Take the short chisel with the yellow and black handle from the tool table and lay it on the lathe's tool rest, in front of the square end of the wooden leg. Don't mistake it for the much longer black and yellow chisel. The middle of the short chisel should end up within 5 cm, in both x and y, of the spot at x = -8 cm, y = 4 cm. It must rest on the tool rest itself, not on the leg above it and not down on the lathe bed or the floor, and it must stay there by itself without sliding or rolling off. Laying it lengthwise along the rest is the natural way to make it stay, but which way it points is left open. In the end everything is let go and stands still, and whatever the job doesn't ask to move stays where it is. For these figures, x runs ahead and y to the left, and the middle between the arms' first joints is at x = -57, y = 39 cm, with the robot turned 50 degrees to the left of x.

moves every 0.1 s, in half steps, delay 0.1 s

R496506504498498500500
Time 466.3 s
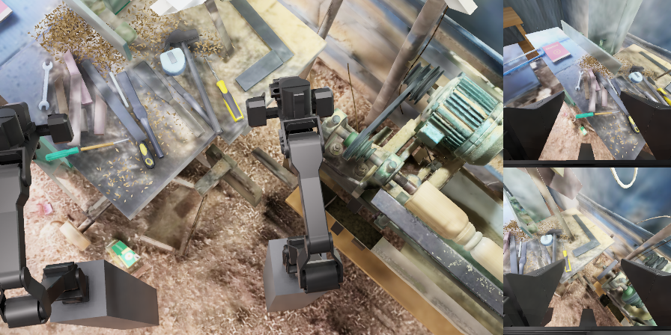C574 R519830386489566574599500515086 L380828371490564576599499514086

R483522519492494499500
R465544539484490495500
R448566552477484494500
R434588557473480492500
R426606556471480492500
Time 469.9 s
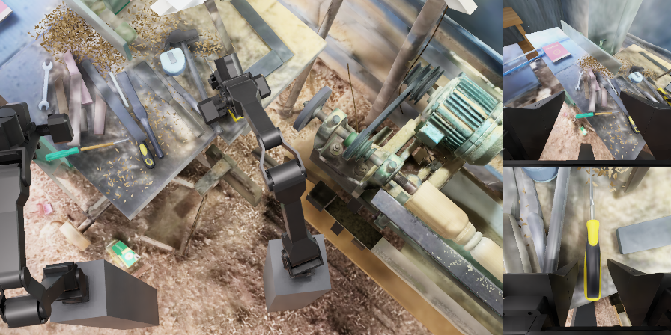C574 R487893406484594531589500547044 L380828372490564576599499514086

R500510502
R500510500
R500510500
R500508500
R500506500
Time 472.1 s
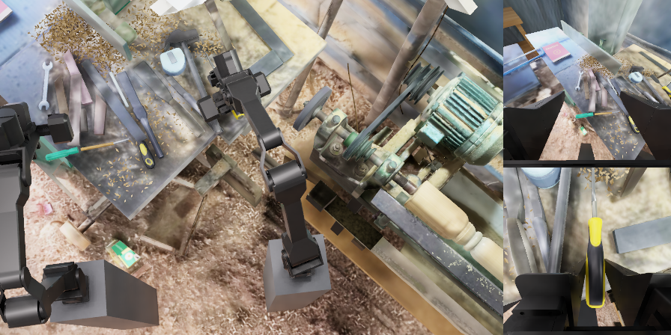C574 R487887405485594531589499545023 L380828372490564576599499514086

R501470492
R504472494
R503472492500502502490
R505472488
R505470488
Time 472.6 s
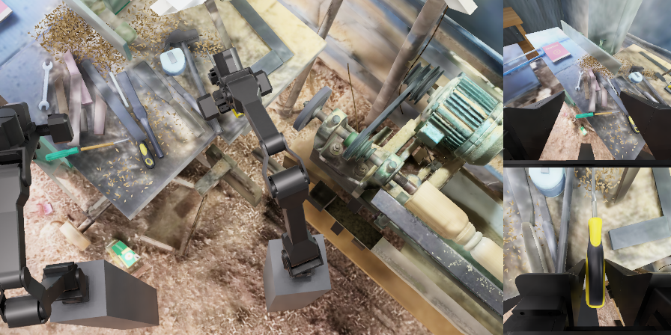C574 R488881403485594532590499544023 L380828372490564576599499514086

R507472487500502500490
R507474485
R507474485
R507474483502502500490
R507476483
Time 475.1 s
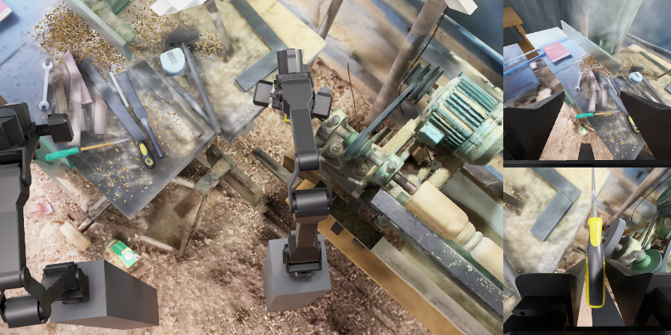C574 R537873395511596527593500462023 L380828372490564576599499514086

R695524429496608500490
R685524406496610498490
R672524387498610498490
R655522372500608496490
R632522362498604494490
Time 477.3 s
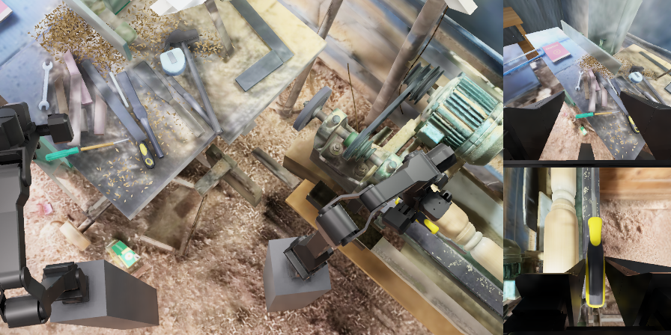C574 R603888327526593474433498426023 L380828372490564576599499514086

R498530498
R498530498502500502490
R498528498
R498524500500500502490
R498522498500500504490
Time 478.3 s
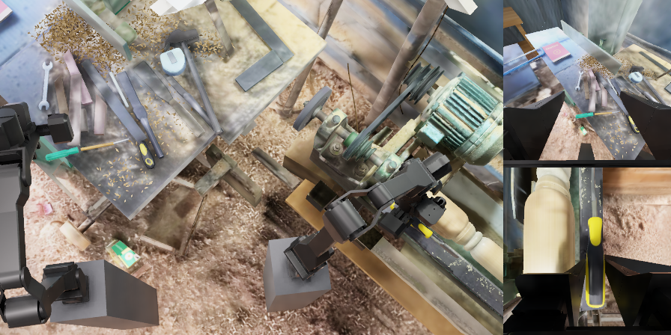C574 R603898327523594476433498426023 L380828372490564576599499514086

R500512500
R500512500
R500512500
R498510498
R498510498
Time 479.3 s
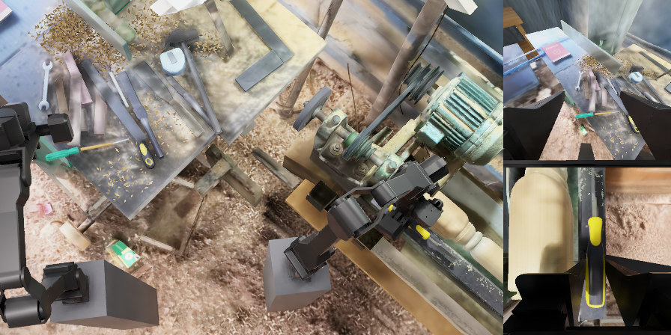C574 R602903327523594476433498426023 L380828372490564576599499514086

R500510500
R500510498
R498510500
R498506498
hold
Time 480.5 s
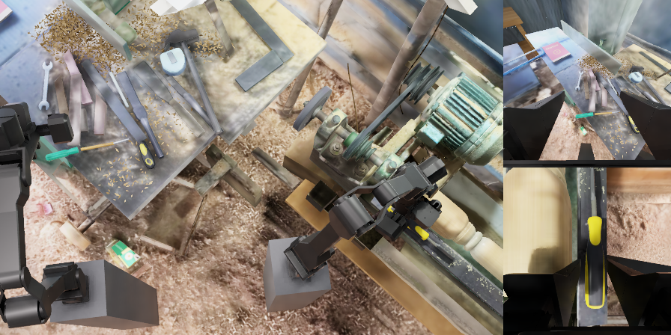C574 R602905327523594476433497426038 L380828372490564576599499514086

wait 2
R500488500
R500476500
R500470500
R500470500
R500470498
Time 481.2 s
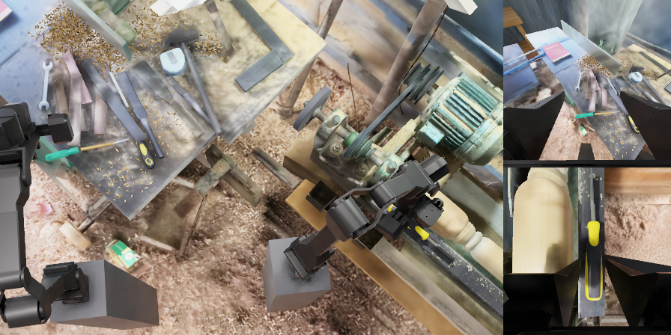C574 R602900327524594476433498426038 L380828372490564576599499514086

R498470498
R498470498
R500470500
R500480500
R500484500
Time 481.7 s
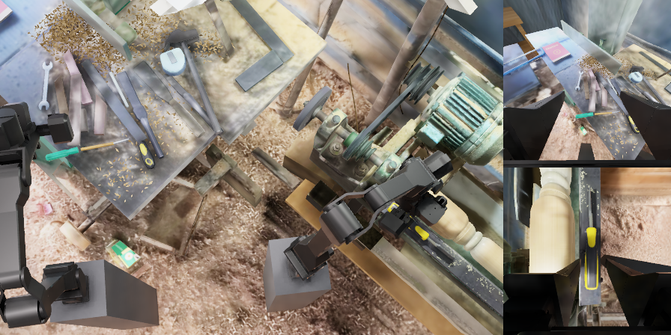C574 R602893326524594476433498426038 L380828372490564576599499514086

R500486498
R500488500
R500496502
hold
hold
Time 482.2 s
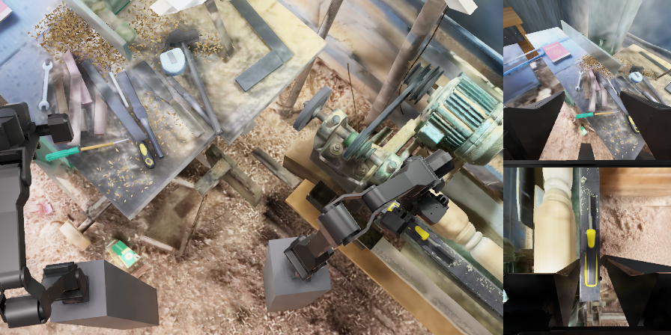C574 R602891327524594476433498426038 L380828372490564576599499514086

hold
hold
hold
hold
hold
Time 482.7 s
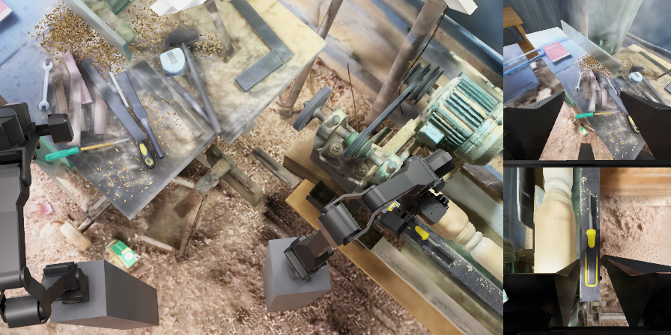C574 R602891327524594476433498426038 L380828372490564576599499514086

hold
hold
hold
hold
hold
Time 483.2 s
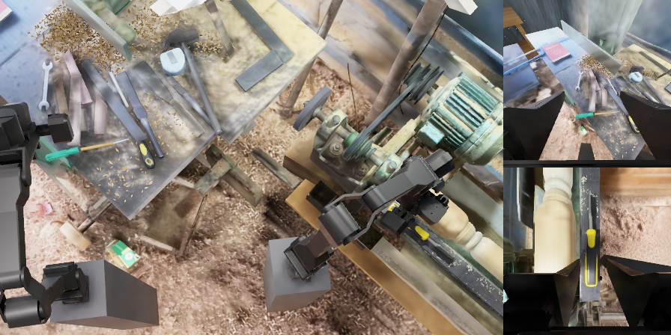C574 R602891327524594476433498426038 L380828372490564576599499514086

done
